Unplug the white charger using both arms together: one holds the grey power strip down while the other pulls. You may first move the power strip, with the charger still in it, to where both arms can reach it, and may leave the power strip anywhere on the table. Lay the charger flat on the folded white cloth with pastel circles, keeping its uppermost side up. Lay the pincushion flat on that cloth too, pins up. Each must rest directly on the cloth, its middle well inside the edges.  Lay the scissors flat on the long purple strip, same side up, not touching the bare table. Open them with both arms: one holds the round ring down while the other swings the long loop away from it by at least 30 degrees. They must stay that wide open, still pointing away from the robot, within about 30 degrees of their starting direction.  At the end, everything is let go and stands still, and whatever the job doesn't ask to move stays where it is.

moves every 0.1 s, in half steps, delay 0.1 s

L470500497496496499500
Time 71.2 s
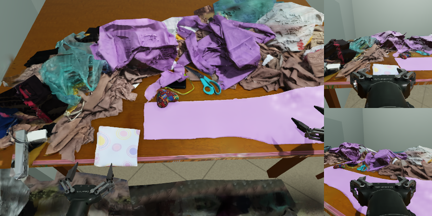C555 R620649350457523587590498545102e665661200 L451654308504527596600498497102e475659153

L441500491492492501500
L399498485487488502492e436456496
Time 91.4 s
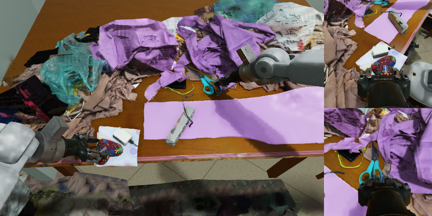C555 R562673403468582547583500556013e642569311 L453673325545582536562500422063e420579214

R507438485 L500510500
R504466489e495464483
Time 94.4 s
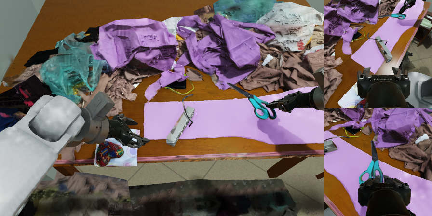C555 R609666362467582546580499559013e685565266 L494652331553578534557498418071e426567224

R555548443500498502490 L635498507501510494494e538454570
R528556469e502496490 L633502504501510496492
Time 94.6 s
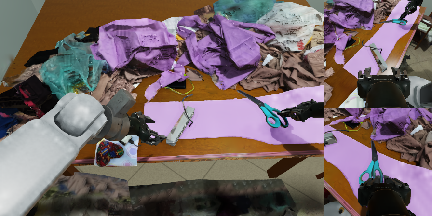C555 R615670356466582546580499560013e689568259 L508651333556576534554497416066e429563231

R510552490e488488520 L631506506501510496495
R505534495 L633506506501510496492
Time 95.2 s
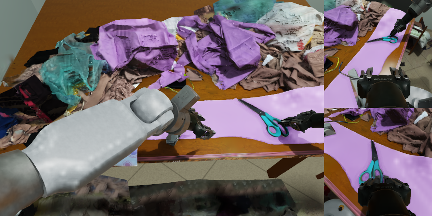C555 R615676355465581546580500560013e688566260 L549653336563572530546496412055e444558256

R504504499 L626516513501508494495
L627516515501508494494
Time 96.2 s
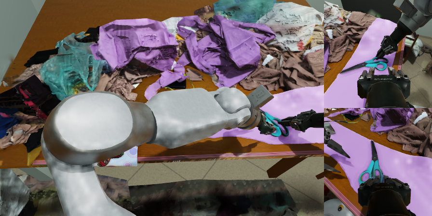C555 R616677355466582546580500560013e686562262 L596659342570567525537495407044e471568284

hold
hold
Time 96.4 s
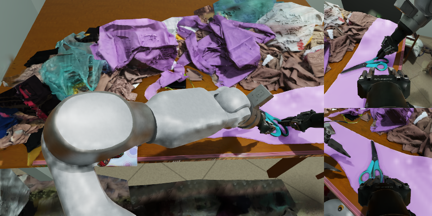C555 R616677355466582546580500560013e686562262 L596659342570567525537495407044e471568284

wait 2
L523520506
L546540513
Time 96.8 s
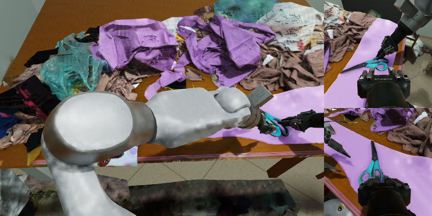C555 R616677355466582546580500560013e686562262 L597660342570567525538495408044e473569286

L561556513
L556558518e536572537
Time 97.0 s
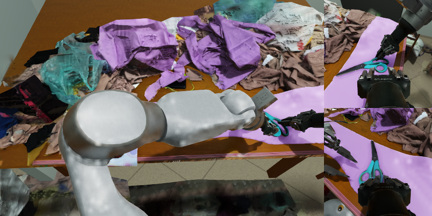C555 R616677355466582546580500560013e686562262 L604666343570567524537494407044e477574289

L532548514e514572525
L513536506
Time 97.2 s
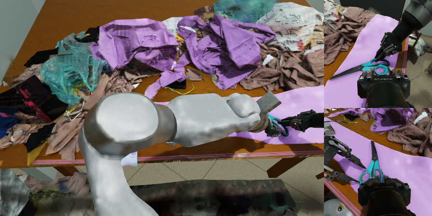C555 R616677355466582546580500560013e686562262 L607672344570567524537494407044e479580292

L505522507
L502520502
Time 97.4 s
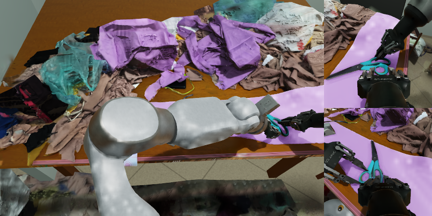C555 R616677355466582546580500560013e686562262 L608674345570567524538494407044e480583292

L500514502e491528502
L498510502e489524502
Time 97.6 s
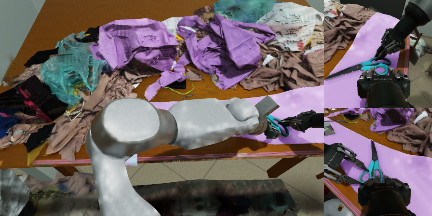C555 R616677355466582546580500560013e686562262 L608674345571566524537495407044e479585293

L496508499
L496508501
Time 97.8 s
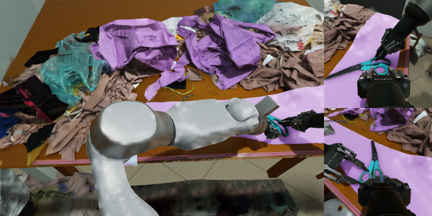C555 R616677355466582546580500560013e686562262 L608674345571566524537494407044e479586293

L496508501
L496508499
L496506499
L496506499
L496506499
L496506499
L496506499
L496506499
L496506499
R501498504500492500490 L496506499
R504500509500484500490 L496506499
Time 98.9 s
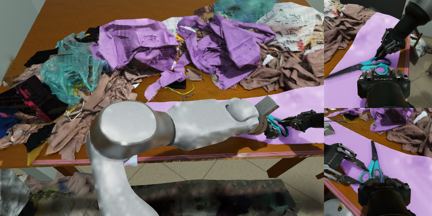C555 R616677355465582545578500562013e685562262 L608674345571566525537494407044e479586293

R511500518500476500490 L496506499
R518502526500472500490 L496506499
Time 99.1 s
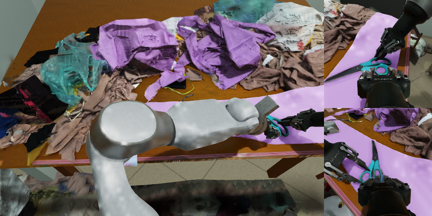C555 R615677355460582541572501570013e685562263 L608674345571566525537494407044e479586293

R524502533500470498490 L498506500
R524500535500466498490 L498506500
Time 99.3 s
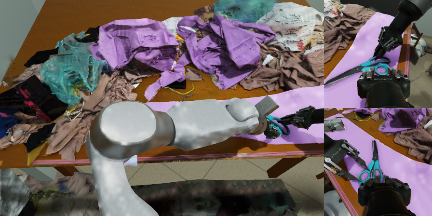C555 R616677357455582535563501578013e684562266 L608674345571566525537495407044e479586293

R522500537502466498490 L498504498
R519502538502466498490e483514546 L498504500
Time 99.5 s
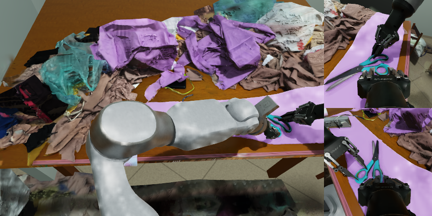C555 R617677359450582529551501586013e682563271 L608675345571566525538495407044e479586293

R518502536502468498490 L498504498
R516502535500472498490 L498504498
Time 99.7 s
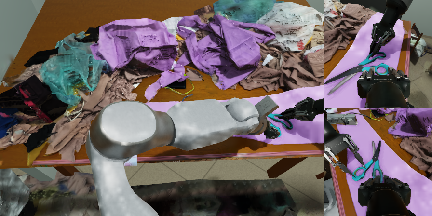C555 R618677362447582522540501592013e680564275 L608675345571566525538495407044e479586293

R515502531500476498490 L498504498
R513502529502480498490
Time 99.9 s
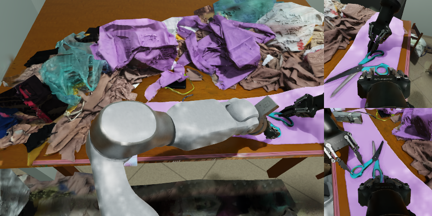C555 R618677364445582516530501595013e678564280 L608675345570566525538495407044e479586293

R510502520502492498490
R512502514
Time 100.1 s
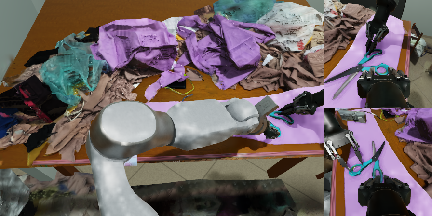C555 R618677365444582513525501597013e676565282 L608675345570566525538495408044e479586293

R510504512
R510502512
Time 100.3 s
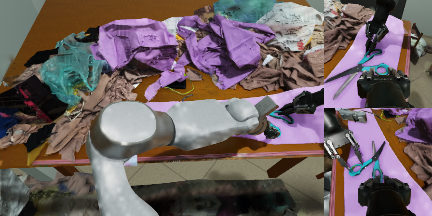C555 R618677365444582513525501597013e676565283 L608675345570566525538495408044e479586293

R510502510
R512502510
R510502510 L501502496
R509502508 L501502496
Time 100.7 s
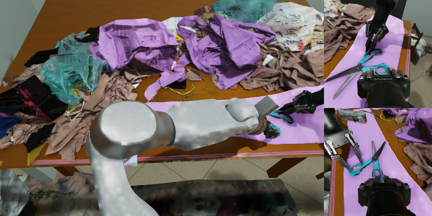C555 R619677366444582514526501597013e676565283 L608675346570566525538495408044e479586293

R508504503 L501502496
R504504501 L501502494
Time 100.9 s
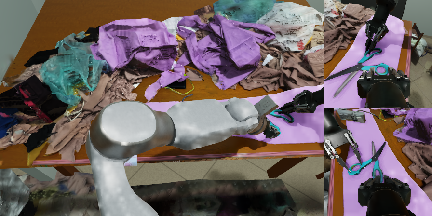C555 R619677366444582515526500597013e676565283 L608675346570567525538495408044e479586293

R504502501 L501502494
R502502498 L501502494
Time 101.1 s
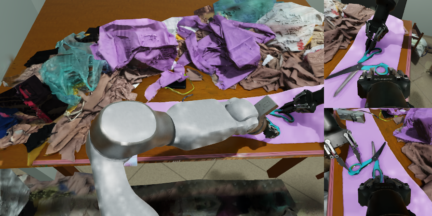C555 R619677367445582515526500596013e676565283 L608675346570567525538495408044e479586293

L501502494
L501502494
L501502494
R500502498500500500514 L499480494
R500502498500500500510 L499456494
R500502498500498500508 L479424490502500498521
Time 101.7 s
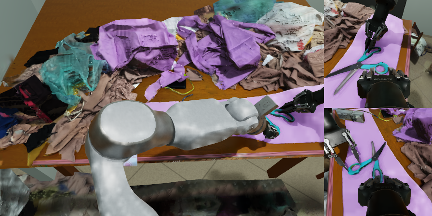C555 R620677367445582516527499596021e676565283 L606674344569569523538494408044e477584292

R493498495 L463394491505500497521e443454467
R499478494 L448390486505500497540e433448457
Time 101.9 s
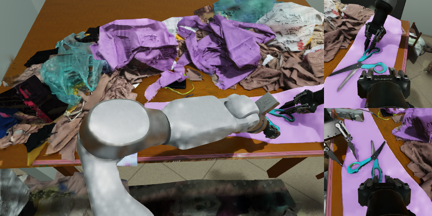C555 R620677367445582516527500596022e676565282 L601666343569569524539494408061e473580289

R507460493 L451392477503502494529
R521438494 L463412481503502496530
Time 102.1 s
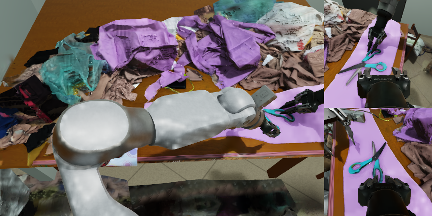C555 R621673366445582515526500597022e677564281 L595657341569568524538494408085e466576285

R530426491 L474430489503502496517
R538412491500500500540 L493456495503502496510e496456479
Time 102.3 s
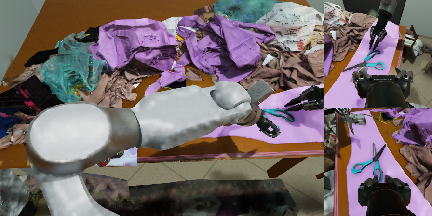C555 R624666365445582514526500597022e678561277 L592651339569568523538493408099e463572281

R547404490500502500540 L501472504e508460487
R540420495502502500540e521496455 L508484503
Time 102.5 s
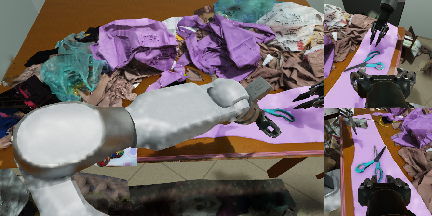C555 R628657363445582514526501597052e680560272 L591650339570568524538494408101e463569280

R529442497502500500540e518502467 L508486501
R513472498502500502539 L508482501
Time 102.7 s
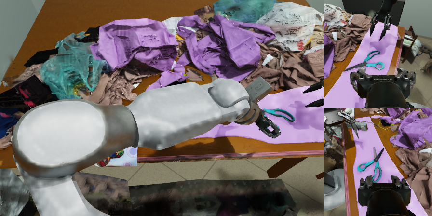C555 R631651363445582514526501596075e681559269 L591650339569568524538493408101e463568280

R504488501502500500526 L508482503e505486495
R500500498500500500511 L506486503e505488497
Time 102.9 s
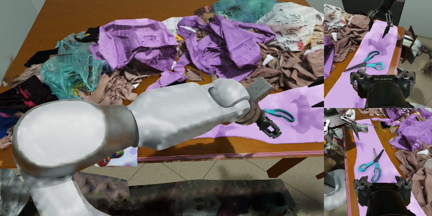C555 R632650363445582515527500596100e682559268 L592648339570567524538494408101e463567280

L502494502
hold
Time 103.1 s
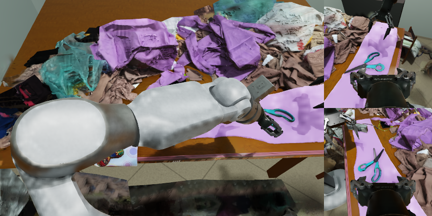C555 R632650363445582515527500596102e682559268 L592648339570567524537494407101e464566280

hold
hold
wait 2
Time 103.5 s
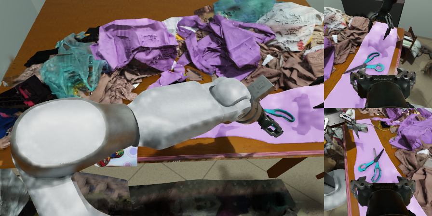C555 R632650363445582515527500596102e682559268 L592648339570567524537494407101e464566280

hold
hold
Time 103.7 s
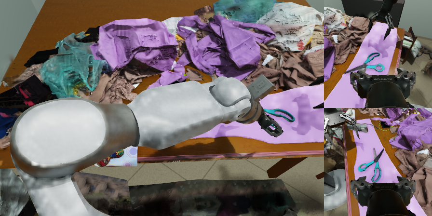C555 R632650363445582515526500596102e682559268 L592648339570567524537494407101e464566280

hold
hold
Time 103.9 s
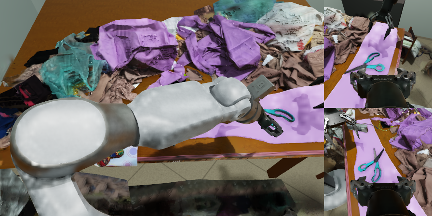C555 R632650363445582515526500596102e682559268 L592648339570567524537494407101e464566280

hold
hold
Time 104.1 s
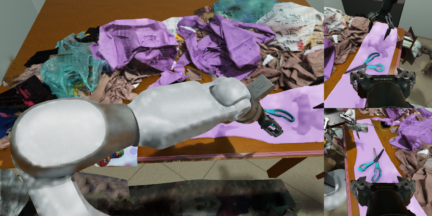C555 R632650363445582515526500596102e682559268 L592648339570567524537494407101e464566280

hold
hold
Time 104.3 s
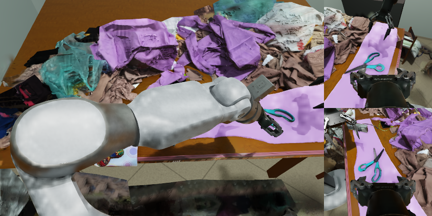C555 R632650363445582515526500596102e682559268 L592648339570567524537494407101e464566280

done
